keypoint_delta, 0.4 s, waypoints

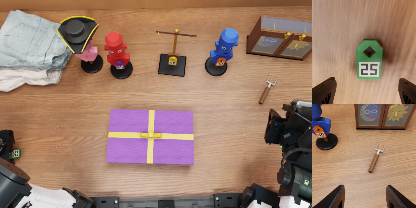R 343 695 212, 11 56 82, 99 0 -14, 41. L -468 864 132, 0 100 -1, -21 1 98, 64. Camera 899, 0 94 33, 100 0 0

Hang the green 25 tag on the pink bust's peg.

R500500500495500500504500499 L499521502503500498501502507
